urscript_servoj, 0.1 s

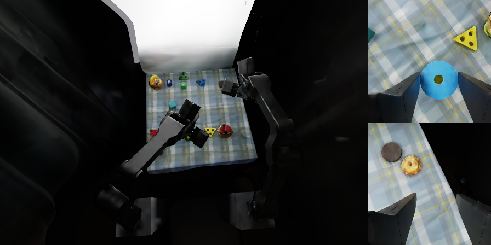R joints 4 118 99 -49 11 25, 483 -246 110, 37 -16 -91, -38 -92 0, 47. L joints -36 101 74 -39 0 0, 332 3 106, 33 -24 -91, -60 -80 0, 40. Camera 51 33 875, 38 -1 -93, -5 -100 -1
servoj([0.0732, 2.0600, 1.7235, -0.8569, 0.1848, 0.4292]) # right
rq_move(116) # right
servoj([-0.6333, 1.7576, 1.2954, -0.6845, 0.0018, 0.0064]) # left
rq_move(135) # left

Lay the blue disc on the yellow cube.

rq_move(114) # right
servoj([-0.6343, 1.7590, 1.2728, -0.6563, -0.0011, 0.0048]) # left
rq_move(150) # left
